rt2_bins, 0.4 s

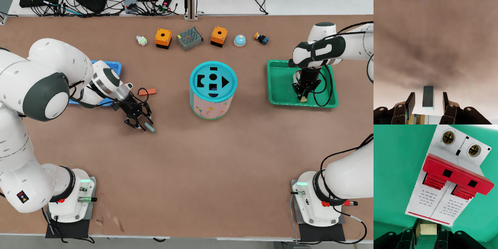R 440 -550 22, -41 -11 -91, 25 -97 0, 29. L 281 218 19, -52 -56 -65, 74 -67 -1, 48. Camera -98 3 1024, 36 2 -93, 1 -100 -2

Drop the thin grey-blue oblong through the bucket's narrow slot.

0 128 128 128 128 128 128 255 128 128 128 127 128 128 235
